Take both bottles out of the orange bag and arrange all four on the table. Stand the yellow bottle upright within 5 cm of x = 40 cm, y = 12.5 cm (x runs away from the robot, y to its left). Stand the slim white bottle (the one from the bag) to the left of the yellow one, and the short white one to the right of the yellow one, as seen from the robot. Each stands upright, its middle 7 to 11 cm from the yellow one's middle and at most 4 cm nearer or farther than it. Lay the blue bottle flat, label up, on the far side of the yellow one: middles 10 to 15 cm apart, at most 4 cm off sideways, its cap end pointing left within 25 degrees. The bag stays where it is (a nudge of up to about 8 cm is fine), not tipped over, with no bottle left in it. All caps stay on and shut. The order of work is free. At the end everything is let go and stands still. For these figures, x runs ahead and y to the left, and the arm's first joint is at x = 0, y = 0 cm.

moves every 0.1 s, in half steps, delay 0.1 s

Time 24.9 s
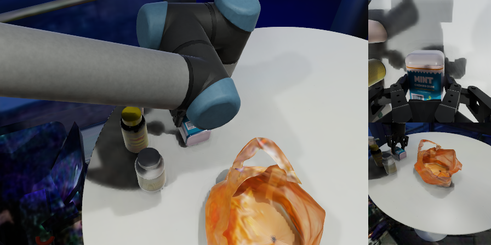C556 R508677370475597491591526533055

R500500500500500500530
R501474502501500497530
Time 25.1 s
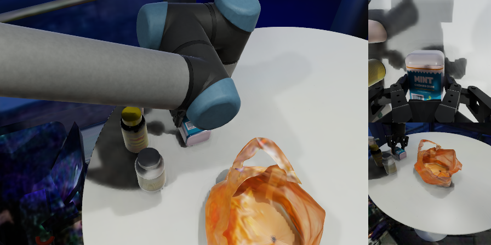C556 R508677370475597491591526533062

R503450501503500494522
R508402502505500485510
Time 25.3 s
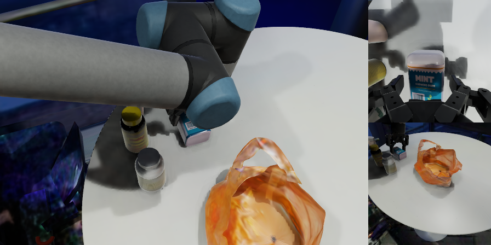C556 R508673370476597492591525533084

R514372504508500479500
R517348506510500473500
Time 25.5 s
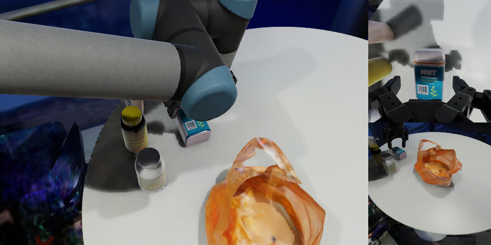C556 R509663370482598494592519533084

R516346504510500473500
R514362504507500477500
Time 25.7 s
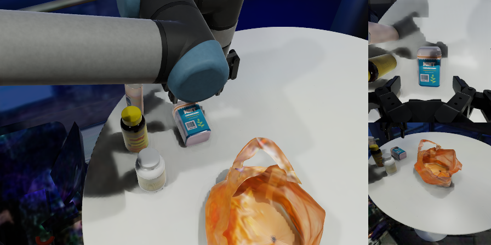C556 R510650371490599497594510534084

R511378503508500482500
R508414502505500488500
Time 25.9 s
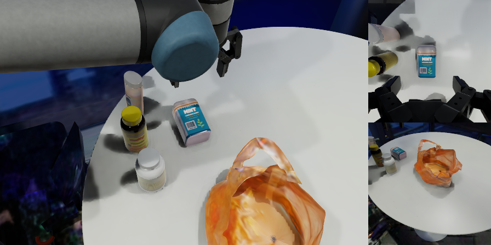C556 R511639371496600498594504534084

R505436501504500491500
R503468501
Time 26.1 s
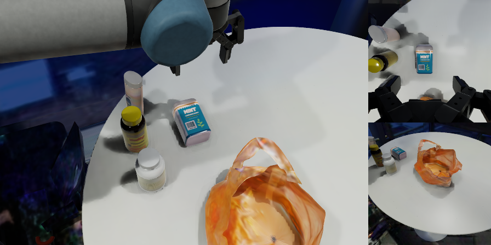C556 R512634371498600500594502534084

R503482501
R500492500
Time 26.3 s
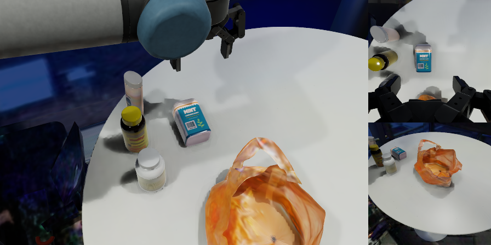C556 R512632371499600500594501534084

R500494500
R500494500
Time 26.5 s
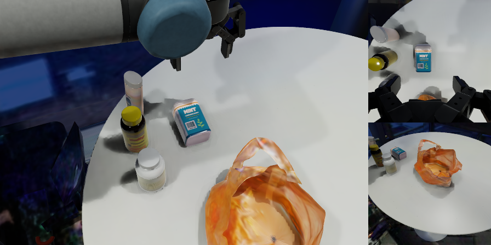C556 R512632371500600500594500534084

R500496500
hold
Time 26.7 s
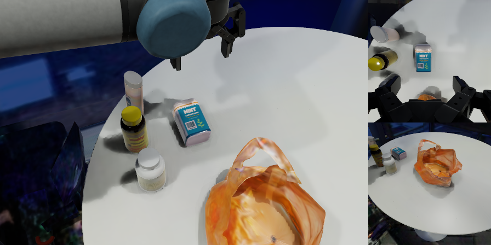C556 R512632371500600500594500534084

hold
hold
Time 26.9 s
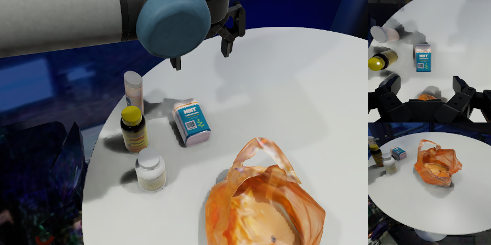C556 R512632371500600500594500534084

hold
hold
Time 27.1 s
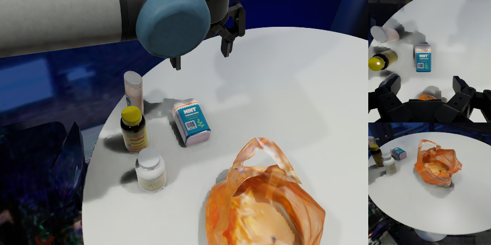C556 R512631371500600500594500534084

hold
hold
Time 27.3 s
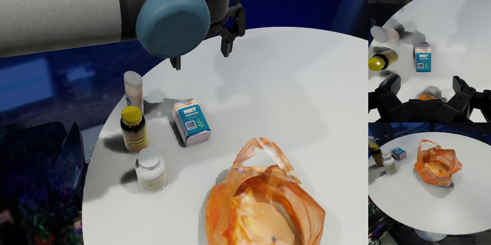C556 R512631371500600500594500534084

hold
hold
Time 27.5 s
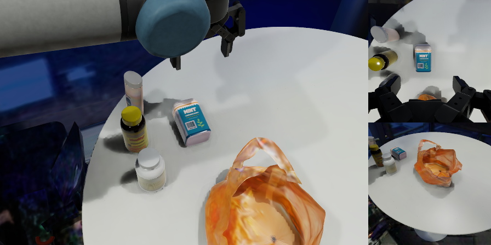C556 R512631371500600500594500534084

hold
hold
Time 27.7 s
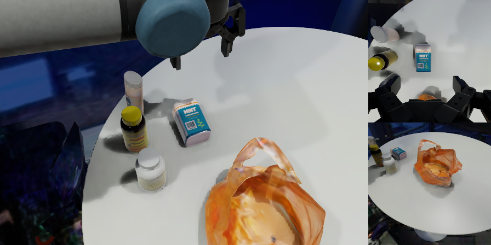C556 R512631371500600500594500534084

hold
hold
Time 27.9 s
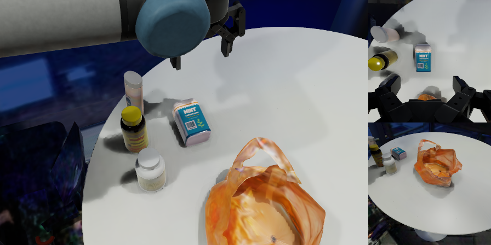C556 R512631371500600500594500534084

done
